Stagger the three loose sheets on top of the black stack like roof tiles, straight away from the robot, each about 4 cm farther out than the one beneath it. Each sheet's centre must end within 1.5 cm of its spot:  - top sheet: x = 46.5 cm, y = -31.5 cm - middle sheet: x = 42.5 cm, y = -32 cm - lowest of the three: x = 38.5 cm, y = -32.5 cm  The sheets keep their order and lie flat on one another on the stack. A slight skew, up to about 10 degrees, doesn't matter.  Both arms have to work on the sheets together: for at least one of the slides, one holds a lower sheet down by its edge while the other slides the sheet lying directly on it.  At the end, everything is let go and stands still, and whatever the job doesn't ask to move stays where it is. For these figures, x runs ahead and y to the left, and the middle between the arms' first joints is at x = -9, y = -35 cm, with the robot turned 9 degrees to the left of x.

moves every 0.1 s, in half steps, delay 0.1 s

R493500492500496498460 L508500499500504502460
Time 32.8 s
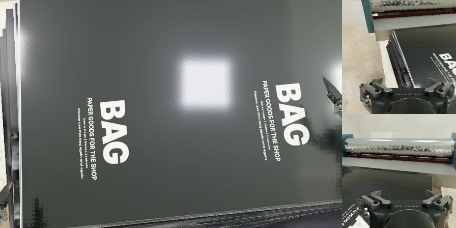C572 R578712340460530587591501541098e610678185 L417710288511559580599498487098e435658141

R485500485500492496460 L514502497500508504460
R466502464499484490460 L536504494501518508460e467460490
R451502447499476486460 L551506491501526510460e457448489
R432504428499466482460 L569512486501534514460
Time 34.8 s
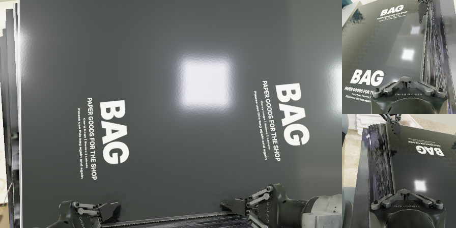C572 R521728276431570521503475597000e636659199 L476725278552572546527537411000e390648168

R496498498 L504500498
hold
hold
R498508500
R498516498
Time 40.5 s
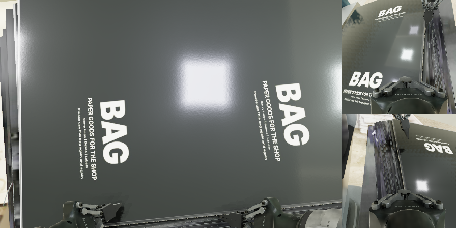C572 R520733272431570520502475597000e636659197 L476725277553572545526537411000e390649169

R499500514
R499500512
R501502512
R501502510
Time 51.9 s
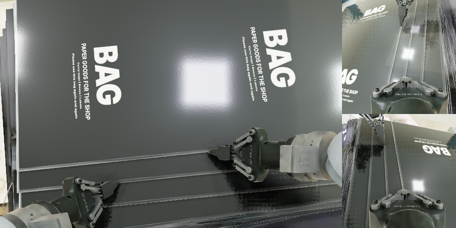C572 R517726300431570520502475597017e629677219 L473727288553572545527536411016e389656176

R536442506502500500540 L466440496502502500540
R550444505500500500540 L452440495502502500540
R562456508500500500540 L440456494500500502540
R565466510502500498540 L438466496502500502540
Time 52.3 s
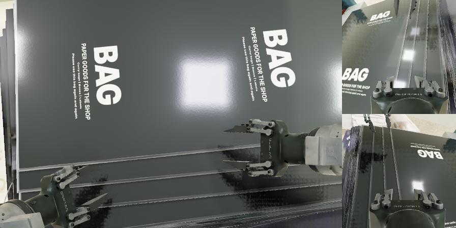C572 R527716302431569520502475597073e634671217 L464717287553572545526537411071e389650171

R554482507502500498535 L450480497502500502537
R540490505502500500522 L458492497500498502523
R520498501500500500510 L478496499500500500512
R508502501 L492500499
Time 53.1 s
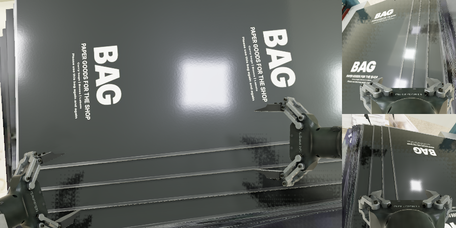C572 R533714302431569520502474596101e637667214 L457715286553572545526537411101e391647166

hold
hold
hold
hold
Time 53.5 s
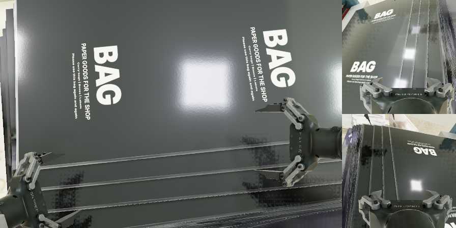C572 R533714302431569520502474597101e637667214 L458715286553572545526537411101e391647166

hold
hold
hold
hold
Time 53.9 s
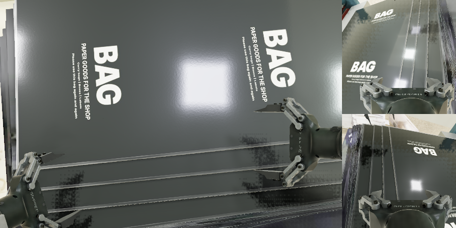C572 R533714302431569520502474597101e637667214 L458715286553572545526537411101e391647166

hold
hold
hold
hold
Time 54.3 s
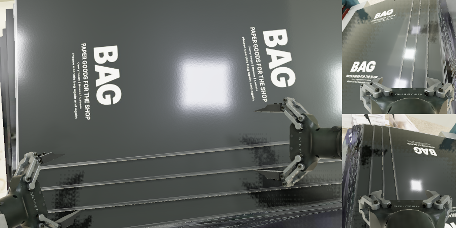C572 R533714302431569520502474597101e637667214 L458715286553572545526537411101e391647166

done
